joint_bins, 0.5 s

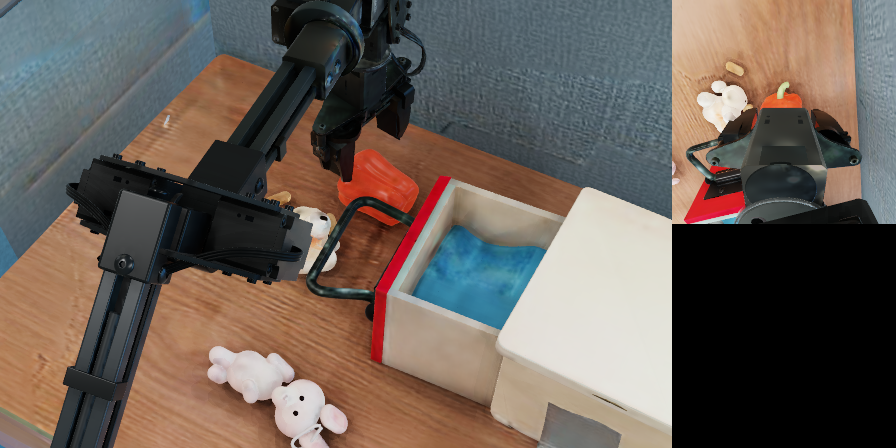R joints 12 53 -50 1 84 -68, 473 99 64, 3 1 -100, 99 -17 3, 56. Camera 22 -165 602, 53 34 -77, 54 -84 0

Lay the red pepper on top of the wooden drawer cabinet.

128 135 126 128 124 128 255
